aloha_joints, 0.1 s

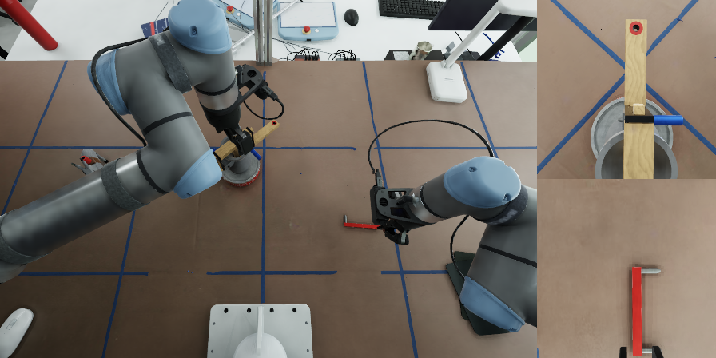R joints 31 -87 115 -77 112 -18, 328 -332 70, -3 4 -100, 99 -10 -3, 25. L joints -40 -143 -86 -81 -117 -13, 525 74 174, -1 0 -100, -74 -67 1, 87. Camera 227 -15 696, 35 -1 -94, -1 -100 1
[-0.701, -2.489, -1.503, -1.406, -2.045, -0.222, 1.00, 0.539, -1.513, 2.000, -1.339, 1.960, -0.306, 0.29]

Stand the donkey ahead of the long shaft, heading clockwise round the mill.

[-0.748, -2.416, -1.637, -1.330, -2.055, -0.002, 0.74, 0.539, -1.513, 2.000, -1.339, 1.960, -0.306, 0.29]
